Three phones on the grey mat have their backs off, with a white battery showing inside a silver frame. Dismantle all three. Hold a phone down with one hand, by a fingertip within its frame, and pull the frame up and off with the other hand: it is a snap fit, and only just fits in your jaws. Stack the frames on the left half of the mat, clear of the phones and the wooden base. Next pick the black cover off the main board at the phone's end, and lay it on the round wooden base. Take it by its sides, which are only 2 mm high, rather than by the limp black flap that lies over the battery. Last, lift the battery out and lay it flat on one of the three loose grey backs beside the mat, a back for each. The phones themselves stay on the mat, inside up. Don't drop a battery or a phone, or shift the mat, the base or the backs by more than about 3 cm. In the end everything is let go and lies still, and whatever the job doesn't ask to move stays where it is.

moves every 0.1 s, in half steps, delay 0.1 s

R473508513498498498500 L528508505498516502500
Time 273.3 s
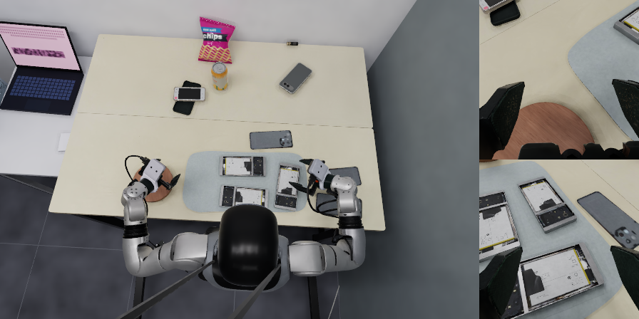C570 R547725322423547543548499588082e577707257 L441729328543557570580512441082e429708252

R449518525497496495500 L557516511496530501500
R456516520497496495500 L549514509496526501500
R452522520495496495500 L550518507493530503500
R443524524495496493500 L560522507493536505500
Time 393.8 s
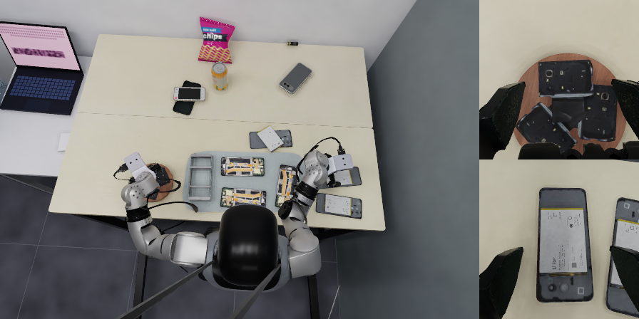C570 R586735323569572505507500400080e541715284 L416739327469582547584501554080e432711266

hold
hold
hold
hold
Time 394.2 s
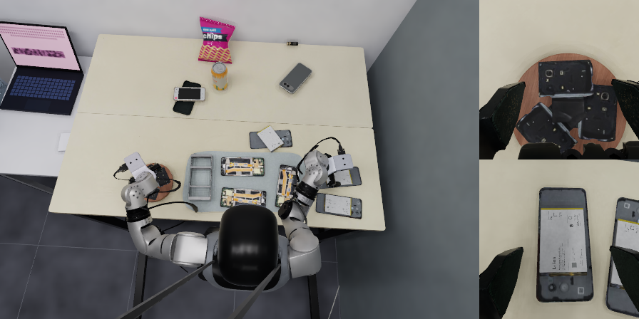C570 R586735323569572505507500400080e541715284 L416739327469582547584501554080e432711266

done
